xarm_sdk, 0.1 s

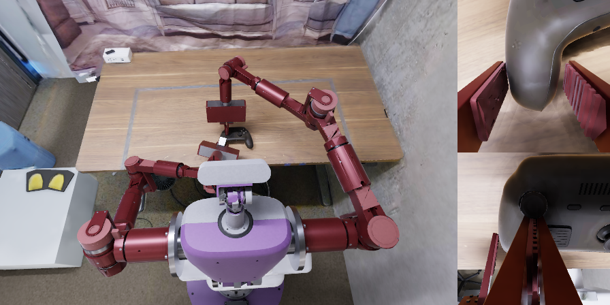R 499 6 63, -24 1 -97, -2 -100 -1, 0. L 449 30 24, 66 -11 -74, -29 -95 -11, 40. Camera -112 17 1037, 46 -1 -89, -5 -100 -1
right.set_servo_cartesian([499.2, 6.5, 62.6, -179.7, 14.2, -1.3])
right.set_gripper_position(0)
left.set_servo_cartesian([448.6, 30.0, 24.1, -171.3, -41.5, -22.8])
left.set_gripper_position(368)

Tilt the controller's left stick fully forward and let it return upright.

right.set_servo_cartesian([501.8, 5.9, 62.6, -179.8, 14.3, -1.3])
left.set_servo_cartesian([448.6, 29.9, 24.1, -171.3, -41.5, -22.8])
left.set_gripper_position(0)
